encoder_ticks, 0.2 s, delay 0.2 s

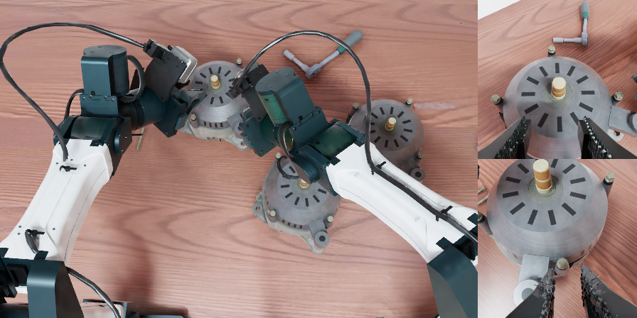R joints 39 98 67 -11 -1 -1, 370 48 154, 57 48 -67, 64 -76 0, 19. L joints -3 85 56 -15 32 25, 391 151 187, 60 -53 -59, -66 -75 1, 31. Camera -3 1 921, 35 8 -93, 5 -100 -7
2495,3168,2805,1928,2034,2038,19,2011,3010,2680,1879,2412,2328,31

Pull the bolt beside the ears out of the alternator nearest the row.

2496,3180,2833,1924,2020,2029,18,2003,3020,2696,1880,2427,2335,30
